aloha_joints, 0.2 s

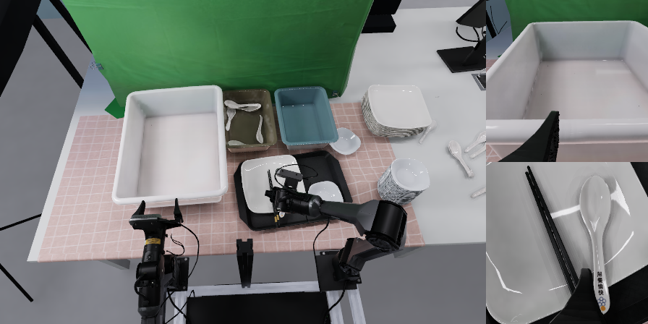R joints 60 85 -50 -31 60 96, 213 -124 116, 39 -17 -90, -33 -94 4, 56. L joints 1 1 -2 -2 16 4, 181 303 184, 98 3 -19, 3 -100 -3, 100. Camera -159 36 1055, 48 -1 -87, -4 -100 -1
[0.024, 0.010, -0.027, -0.036, 0.278, 0.061, 1.00, 1.043, 1.479, -0.876, -0.544, 1.044, 1.668, 0.57]

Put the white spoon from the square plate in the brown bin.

[0.024, 0.010, -0.027, -0.036, 0.278, 0.061, 1.00, 0.995, 1.559, -0.775, -0.627, 0.842, 1.740, 0.32]
